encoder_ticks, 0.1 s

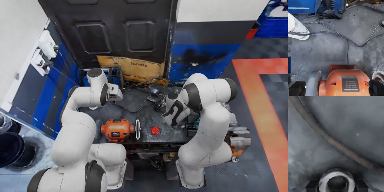R joints 5 22 5 -156 -26 168 45, 330 -171 16, -13 -8 -99, 59 -80 -1, 42. L joints 1 -39 0 -160 1 120 46, 322 267 319, -1 2 -100, 0 -100 -2, 78. Camera -143 24 1181, 50 1 -87, -1 -100 -2
2108,2293,2104,272,1747,3964,2558,42,2060,1600,2044,233,2058,3409,2567,78

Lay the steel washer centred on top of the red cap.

2107,2154,2225,190,1786,3906,2509,37,2060,1600,2044,233,2058,3409,2567,78
